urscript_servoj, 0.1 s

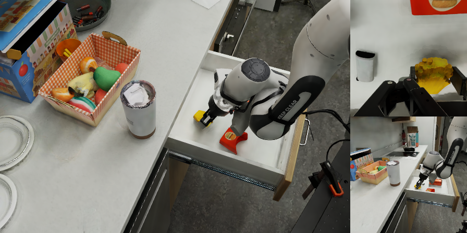R joints -24 38 7 -126 -47 184 28, 593 -81 69, 34 2 -94, -1 100 2, 53. Camera 274 493 1041, 35 -44 -83, -79 -62 0
servoj([-0.4146, 0.6639, 0.1235, -2.1940, -0.8137, 3.2125, 0.4836])
rq_move(103)

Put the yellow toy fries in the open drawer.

servoj([-0.3553, 0.7055, 0.0600, -2.1647, -0.8246, 3.2532, 0.4830])
rq_move(169)
